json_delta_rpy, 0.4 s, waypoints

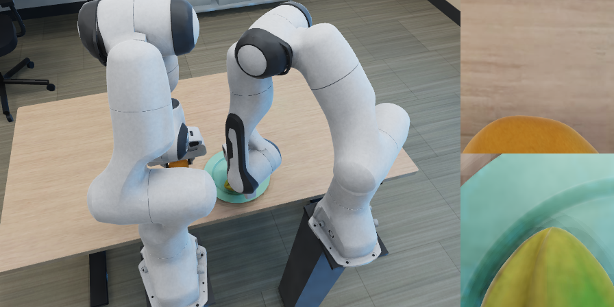R 260 -20 34, 0 1 -100, 99 13 0, 52. L 344 176 106, 0 0 -100, 0 -100 0, 68. Camera -409 204 1072, 60 -17 -78, -27 -96 1

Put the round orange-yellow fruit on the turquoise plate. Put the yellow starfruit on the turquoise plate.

{"right": {"position": {"x": -0.1, "y": 1.7, "z": -0.2}, "rotation": {"roll": -0.1, "pitch": -0.1, "yaw": 0.0}, "grip": 0.62}, "left": {"position": {"x": 0.4, "y": -0.1, "z": -0.3}, "rotation": {"roll": -0.1, "pitch": -0.1, "yaw": -0.1}, "grip": 0.84}}
